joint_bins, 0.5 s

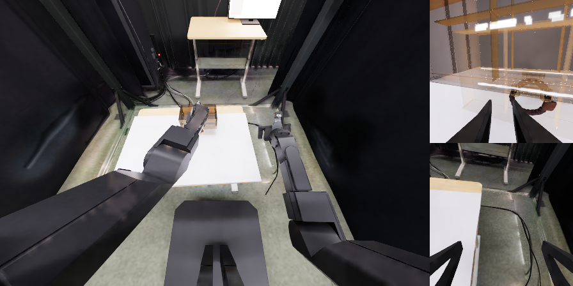R joints -6 10 1 -87 0 1 34, 612 -272 160, 86 -8 -51, 1 -99 16, 99. L joints 41 7 -17 34 -12 21 -70, 676 149 84, 19 36 -91, 3 -93 -36, 26. Torso joints 80. Base. Camera 218 22 660, 51 -1 -86, 0 -100 1

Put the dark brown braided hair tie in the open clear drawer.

128 128 128 128 128 128 128 253 95 118 123 206 126 119 108 68 128 128 128 128
